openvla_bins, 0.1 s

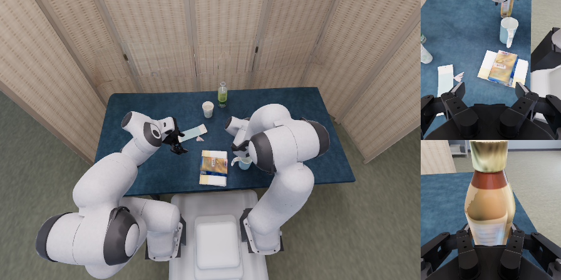R 353 51 1172, 81 41 41, -15 83 -53, 54. L -128 15 1059, 58 29 77, 23 84 -49, 85. Camera 1174, -2 -50 -87

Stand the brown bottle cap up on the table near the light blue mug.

127 130 130 130 134 127 43 128 128 128 128 128 128 255
